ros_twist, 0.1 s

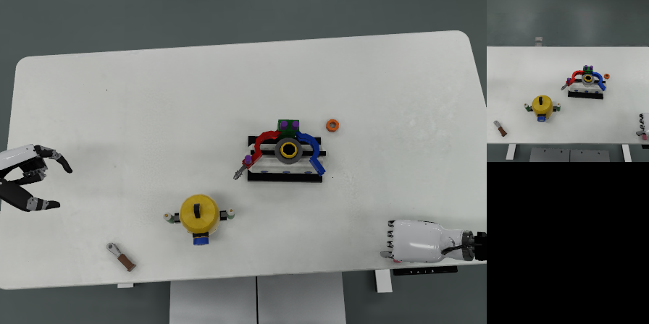R 241 -304 13, -33 8 -94, 23 97 0, 38, tips -42 121 189, -44 177 205, -49 122 152, -69 128 142, -89 134 133. L 348 347 220, -23 -83 -51, 97 -14 -20, 59, tips 37 84 198, 40 174 210, 44 111 155, 65 115 148, 87 119 142. Camera 158 27 959, 30 0 -95, 0 -100 0

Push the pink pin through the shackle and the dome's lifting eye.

right_twist: {linear: {x: -0.003, y: 0.001, z: -0.012}, angular: {x: 0.00, y: 0.00, z: 0.00}}
right_gripper: {position: 0.035}
right_thumb: {thumb_x: 0.000, thumb_y: 0.000, thumb_z: 0.000}
right_index: {index_x: 0.000, index_y: 0.000, index_z: 0.000}
right_middle: {middle_x: 0.000, middle_y: 0.000, middle_z: 0.000}
right_ring: {ring_x: 0.000, ring_y: 0.000, ring_z: 0.000}
right_little: {little_x: 0.000, little_y: 0.000, little_z: 0.000}
left_twist: {linear: {x: 0.000, y: 0.000, z: 0.000}, angular: {x: 0.00, y: 0.00, z: 0.00}}
left_gripper: {position: 0.063}
left_thumb: {thumb_x: 0.000, thumb_y: 0.000, thumb_z: 0.000}
left_index: {index_x: 0.000, index_y: 0.000, index_z: 0.000}
left_middle: {middle_x: 0.000, middle_y: 0.000, middle_z: 0.000}
left_ring: {ring_x: 0.000, ring_y: 0.000, ring_z: 0.000}
left_little: {little_x: 0.000, little_y: 0.000, little_z: 0.000}
